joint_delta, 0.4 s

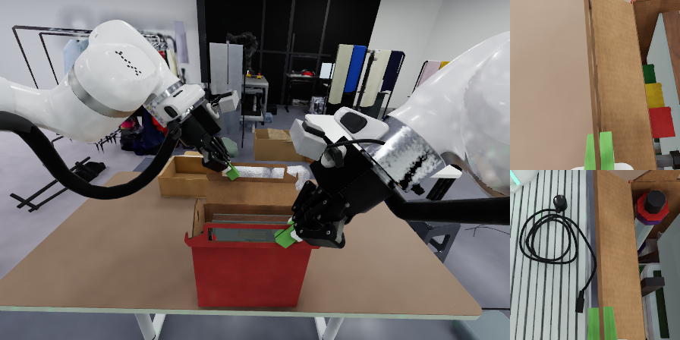R joints 31 -47 12 -153 46 126 -69, 232 -48 272, 0 62 -78, 100 1 1, 3. L joints -49 -16 20 -127 -35 128 79, 433 53 267, 1 -62 -79, -100 -2 0, 3. Camera -19 17 532, 87 -3 -49, -1 -100 6

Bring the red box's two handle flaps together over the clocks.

R490541479545480487492497 L500452481476526496459498
